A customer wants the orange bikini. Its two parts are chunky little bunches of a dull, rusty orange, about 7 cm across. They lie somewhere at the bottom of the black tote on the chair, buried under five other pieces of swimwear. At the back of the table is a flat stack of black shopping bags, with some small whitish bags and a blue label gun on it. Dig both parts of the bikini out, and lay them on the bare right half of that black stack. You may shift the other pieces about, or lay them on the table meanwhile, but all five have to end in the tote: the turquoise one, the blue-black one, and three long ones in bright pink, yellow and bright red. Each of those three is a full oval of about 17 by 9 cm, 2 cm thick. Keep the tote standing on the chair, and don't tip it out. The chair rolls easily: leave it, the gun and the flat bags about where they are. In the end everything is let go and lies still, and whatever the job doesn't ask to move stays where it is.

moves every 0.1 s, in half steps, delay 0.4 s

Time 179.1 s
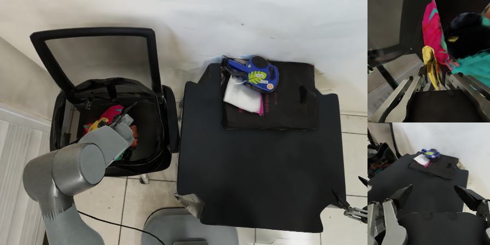C578 R638673241467558574592502539101e635644099 L417756297448582524560556443028e451607247

L571450489494506487511
L568470493491510481500
L569486499488516476500
L559500501488514474500e475480486
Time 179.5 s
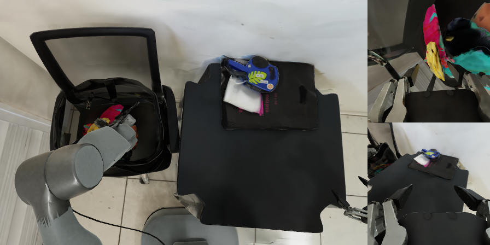C578 R638673241467558574592502539101e635644099 L424747294449583524561554442077e452600245

L557508501488514474500
L555516503488514474500
L548518507490512477500
L533520505493508483500
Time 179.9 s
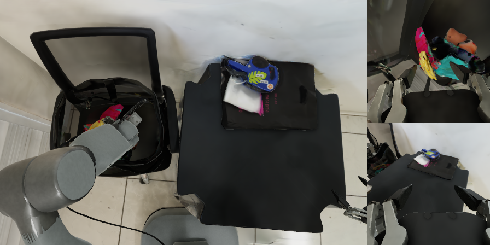C578 R638673241467558574592502539101e635644099 L438744293465591520562539432080e451593243

L526522500494506487500
L522520500494504491500
L518516501495504493500
L516512499497504492500
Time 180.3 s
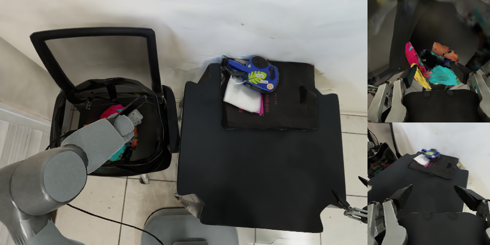C578 R638673241467558574592502539101e635644099 L447748294482597516561523424080e448593242

L514510500497504494500
L512512498497502494500
L514512500497502494500
L514510500497504494500
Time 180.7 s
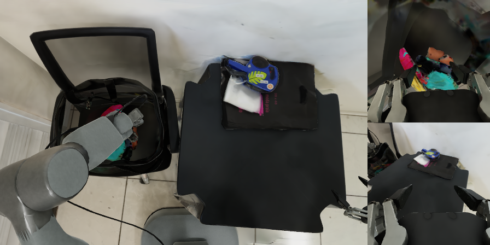C578 R638673241467558574592502539101e635644099 L451751294488598513559517421080e447596243

L510508500
L506504499
L504502499e491504497
Le491504497
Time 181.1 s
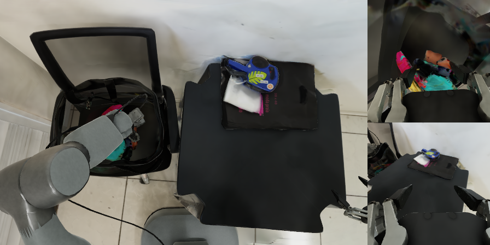C578 R638673241467558574592502539101e635644099 L453753294492599511558513420080e447598243

hold
hold
hold
hold
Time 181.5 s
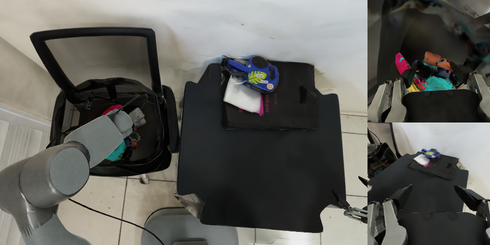C578 R638673241467558574592502539101e635644099 L454754294493599511558513420080e446599243

hold
L503524506494498491500
L504548514491498483500
L495560517496498490500
L494556513
L501546506
L501530506
